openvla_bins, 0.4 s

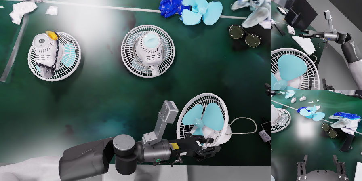R 450 -24 707, -27 -58 77, 93 -36 5, 70. L 224 159 662, 98 -3 22, 20 50 -84, 30. Camera 851, -4 -28 -96

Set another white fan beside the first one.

128 128 128 128 128 128 255 129 131 131 134 130 130 104
